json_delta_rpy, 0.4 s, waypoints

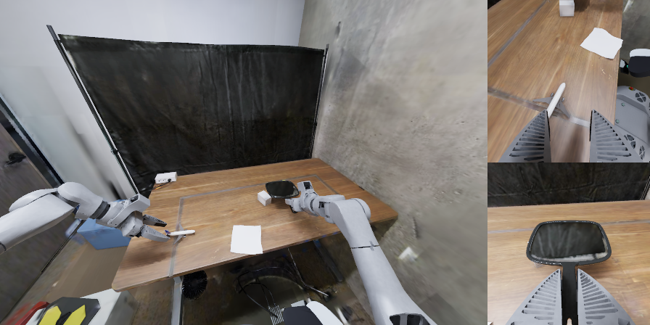R 656 -227 119, 76 14 -64, 17 -98 -1, 25. L 465 367 120, 28 -48 -83, -85 -53 2, 73. Base. Camera 52 25 704, 87 0 -50, 0 -100 0

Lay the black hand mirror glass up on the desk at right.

{"right": {"position": {"x": -2.8, "y": -117.2, "z": -23.4}, "rotation": {"roll": -0.3, "pitch": 1.0, "yaw": 4.4}, "grip": 0.00}, "left": {"position": {"x": 33.4, "y": 15.2, "z": -50.0}, "rotation": {"roll": 6.3, "pitch": 4.7, "yaw": -21.0}, "grip": 0.43}, "base": {"forward": 0.0, "left": 0.0, "turn_left": -0.1}}
